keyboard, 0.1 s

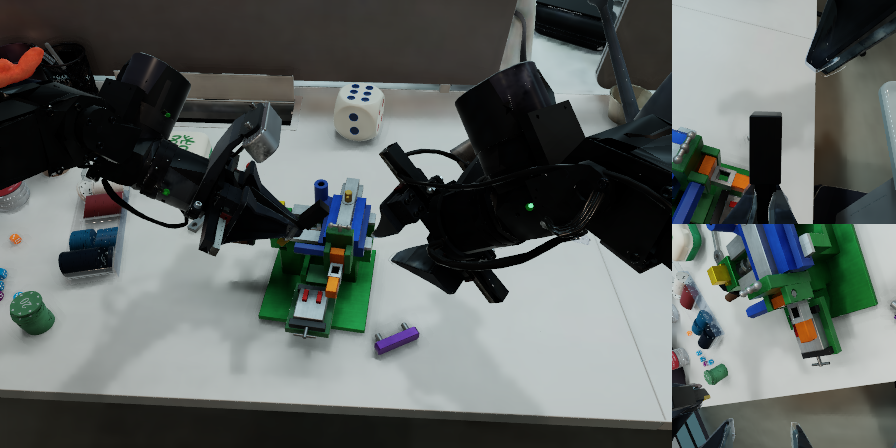R 54 385 330, -52 75 41, 61 66 -44, 31. L -48 396 365, 87 49 -6, 4 -20 -98, 10. Camera 616, 0 73 68, 100 0 0

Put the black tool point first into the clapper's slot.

R> a11 r8 w1 i3 q2 L> a1 w1 x10
